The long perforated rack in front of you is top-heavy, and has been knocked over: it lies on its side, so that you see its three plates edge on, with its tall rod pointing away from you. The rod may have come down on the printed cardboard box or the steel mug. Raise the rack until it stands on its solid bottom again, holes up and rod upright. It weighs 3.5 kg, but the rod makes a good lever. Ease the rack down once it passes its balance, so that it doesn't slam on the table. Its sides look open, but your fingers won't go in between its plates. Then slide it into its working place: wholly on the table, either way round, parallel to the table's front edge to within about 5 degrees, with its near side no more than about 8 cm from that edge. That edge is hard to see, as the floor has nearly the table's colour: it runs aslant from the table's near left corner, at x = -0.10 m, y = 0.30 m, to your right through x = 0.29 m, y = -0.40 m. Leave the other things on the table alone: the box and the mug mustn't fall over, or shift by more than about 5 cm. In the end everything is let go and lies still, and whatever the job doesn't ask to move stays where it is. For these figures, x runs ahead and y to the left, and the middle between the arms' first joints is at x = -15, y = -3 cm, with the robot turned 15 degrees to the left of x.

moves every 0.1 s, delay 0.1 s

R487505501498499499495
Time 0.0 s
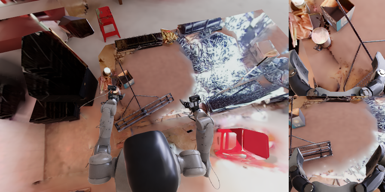C568 R578745350471528592596502529127e593763222 L434770370509558581599499490126e417759246

R474511502496499499495
R464512502495497499488
R463512502495497498490
R463512502495497498494
R474507501497498499500
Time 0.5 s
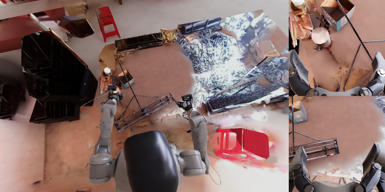C568 R565751351471536589595502530114e592764226 L434770370509558581599499490126e417759246

R475507501497498499491
R470511502496498498491
R463512502495497498494
R475507501496498500500
R475507501497498500491
